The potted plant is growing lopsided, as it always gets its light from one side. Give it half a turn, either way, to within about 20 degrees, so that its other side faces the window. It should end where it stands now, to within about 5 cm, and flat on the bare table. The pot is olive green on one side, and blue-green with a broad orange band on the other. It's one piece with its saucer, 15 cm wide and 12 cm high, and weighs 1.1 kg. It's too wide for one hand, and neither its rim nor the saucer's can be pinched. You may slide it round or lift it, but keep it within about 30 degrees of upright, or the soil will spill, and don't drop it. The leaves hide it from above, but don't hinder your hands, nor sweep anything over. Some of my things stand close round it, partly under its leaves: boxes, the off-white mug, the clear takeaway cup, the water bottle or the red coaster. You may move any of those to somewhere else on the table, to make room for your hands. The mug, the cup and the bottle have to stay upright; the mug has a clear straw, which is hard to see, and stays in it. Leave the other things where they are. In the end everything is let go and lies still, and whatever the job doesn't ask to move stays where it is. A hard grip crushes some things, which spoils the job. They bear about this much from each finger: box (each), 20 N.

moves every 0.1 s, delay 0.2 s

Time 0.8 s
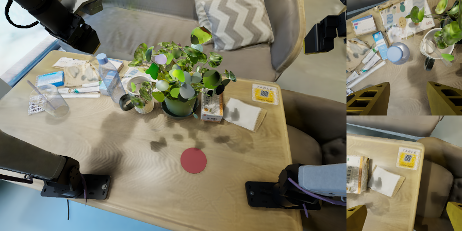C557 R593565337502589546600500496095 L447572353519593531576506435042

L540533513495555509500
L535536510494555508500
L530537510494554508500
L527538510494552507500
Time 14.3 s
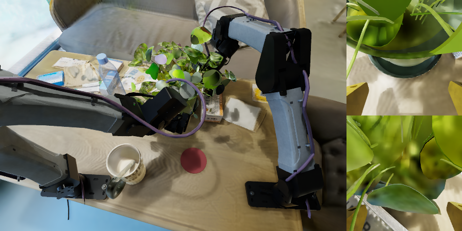C557 R521622364439570463447498585095 L497623334528571565592501460093

R500499498
hold
hold
hold
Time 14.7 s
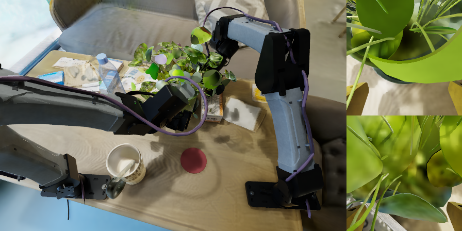C557 R521622362438568461447500585095 L498622335528569567592501461093

hold
R495501498500501499500 L505500508499499500500
R490501496500502499500 L509500516
R485501492 L510499520500499499500
R482496491 L509500518
R483487492501502502500 L511493512501501495500
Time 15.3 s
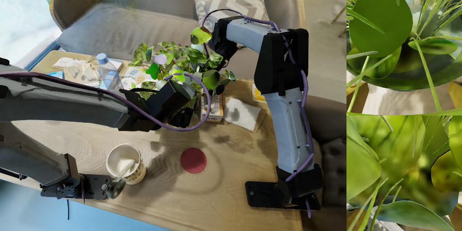C557 R519624361439568459446503584095 L500622339526569568593501463093

R485479493501502504500 L515487510503501492500
R488478487499508504500 L512483511504509491500
R489478482499516504500 L510480514506517491500
R489478479499523505500 L509478515507528491500
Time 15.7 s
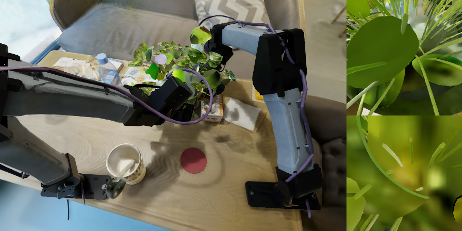C557 R517626358439567459448506586095 L501622342525569568593502463094

R487477477498528505500 L508476515508535490500
R483476477498531507500 L507475516509541491500
R480475478499534508500 L507474517511544491500
R476473481500537509500 L507477516511548491500
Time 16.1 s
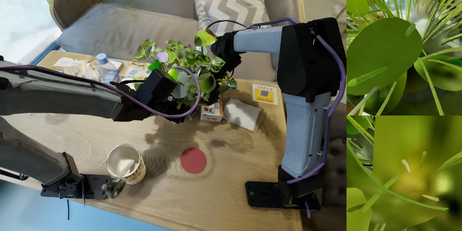C557 R519626355432570478472503596095 L499622343542571556581499441095

R473472484502538510500 L507478515511550491500
R469469489504541511500 L509481514510552491500
R468466494506543512500 L511482513509554492500
R466464498507545514500 L513483509507555491500
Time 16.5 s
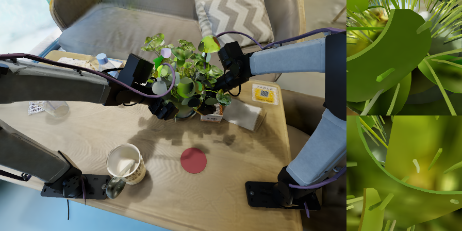C557 R519626348431572512518501598095 L495623347565571527544495410095

R464462500507545516500 L513485505505554490500
R464460502508545518500 L515485500503552489500
R464460503508544519500 L515486497501550489500
R466461504509542519500 L516486492499547489500
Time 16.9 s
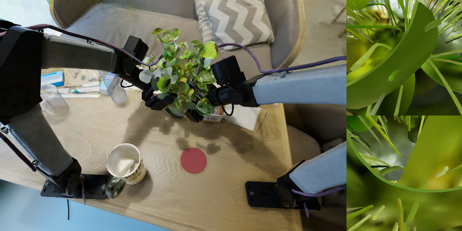C557 R515626344448574543562498579095 L494623355569572495499494400095

R468462505509540519500 L515487487497544489500
R472463510510538518500 L514487481494539489500
R478465518510539516500 L512487475491536491500
R489469523510532513500 L508488470489525492500
